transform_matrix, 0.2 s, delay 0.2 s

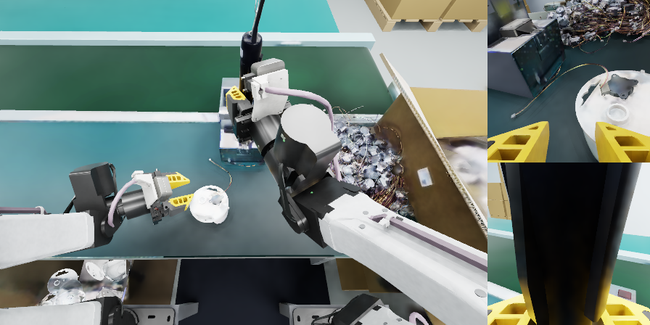R 381 -19 276, 92 40 4, 40 -92 0, 26. L 272 115 76, 41 -88 -25, -91 -38 -17, 32. Camera 62 -17 555, 51 -1 -86, 0 -100 1
right matrix: -0.037 0.396 0.918 0.381 -0.017 -0.918 0.395 -0.019 0.999 -0.001 0.040 0.276; gripper: 0.026
left matrix: -0.061 -0.910 0.411 0.272 -0.296 -0.377 -0.878 0.115 0.953 -0.175 -0.246 0.076; gripper: 0.032

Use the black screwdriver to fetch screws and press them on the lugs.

right matrix: -0.050 0.516 0.855 0.334 -0.037 -0.857 0.514 0.016 0.998 -0.006 0.062 0.278; gripper: 0.000
left matrix: -0.029 -0.908 0.419 0.269 -0.322 -0.388 -0.863 0.116 0.946 -0.160 -0.281 0.065
